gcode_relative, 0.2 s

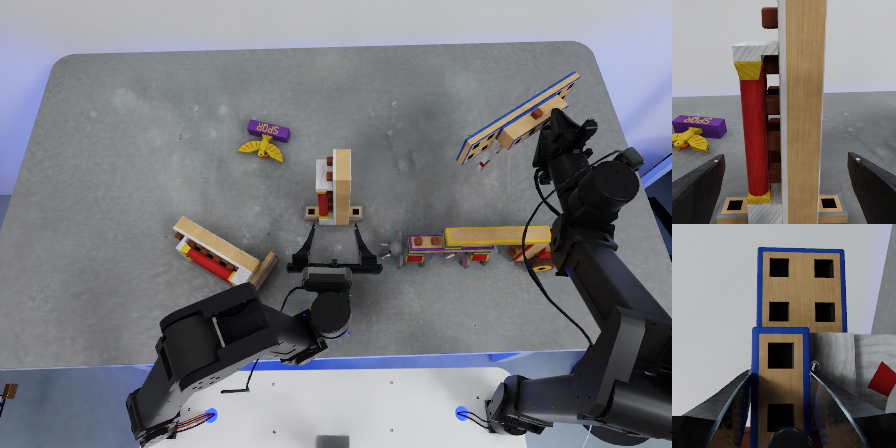R 463 -381 252, 100 7 0, 0 0 -100, 31. L 322 -8 108, 100 -3 1, -3 -100 0, 74. Camera 5 -8 847, 41 0 -91, -1 -100 0

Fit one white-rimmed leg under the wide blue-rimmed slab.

T1 G91 G1 X0.0 Y0.0 Z0.0 A0.0 B0.0 C0.0 S0.0
T2 G91 G1 X-1.8 Y0.0 Z0.2 A0.0 B0.0 C0.0 S74.9
